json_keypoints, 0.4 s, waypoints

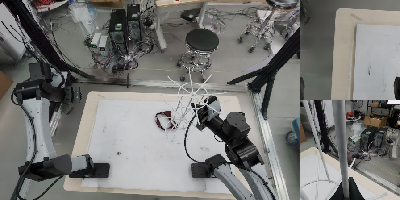R 203 -182 340, 79 58 -20, 59 -81 1, 2. L 272 358 309, 45 1 -89, 1 -100 0, 98. Camera -121 -15 962, 49 1 -87, 0 -100 -2
{"right": {"points": [108.0, -251.5, 364.0, 196.3, -173.1, 339.9, 209.6, -191.3, 340.1]}, "left": {"points": [218.1, 357.2, 416.0, 272.6, 298.8, 308.7, 271.1, 417.0, 308.7]}}

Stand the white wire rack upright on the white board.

{"right": {"points": [76.1, -293.5, 337.0, 187.7, -260.7, 305.8, 191.7, -280.3, 305.8]}, "left": {"points": [218.1, 357.2, 416.1, 272.6, 298.8, 308.8, 271.1, 417.0, 308.8]}}
